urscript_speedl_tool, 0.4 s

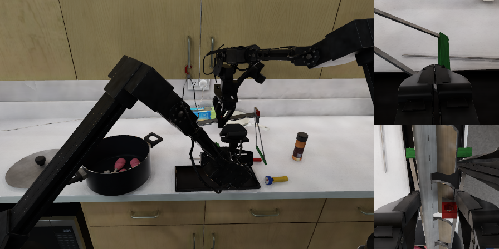R 106 347 667, 0 100 1, 5 1 -100, 33. L 104 436 630, -8 30 95, 100 2 8, 0. Camera 591, 0 47 88, 100 0 0

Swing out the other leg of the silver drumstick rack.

speedl(in_tool([0.000, 0.000, 0.000, 0.00, 0.00, 0.00]), a=5) # right
rq_move(255) # right
speedl(in_tool([-0.079, -0.106, 0.037, 0.35, -0.12, -0.12]), a=5) # left
rq_move(255) # left
